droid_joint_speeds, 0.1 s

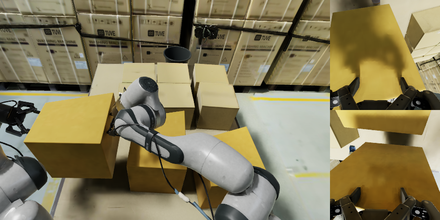R joints 26 1 17 -97 16 127 125, 477 182 513, 21 50 -84, -97 4 -22, 89. L joints 19 14 29 -83 -54 58 -44, 488 488 510, 8 -84 -53, 97 -5 23, 89. Camera -127 3 1235, 69 -7 -72, -5 -100 5

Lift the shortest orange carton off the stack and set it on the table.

[0.10, -0.18, 0.14, -0.69, 0.00, 0.57, 0.18, 0.01, 0.03, -0.13, 0.06, -0.62, 0.32, 0.21, 0.55, 0.00]
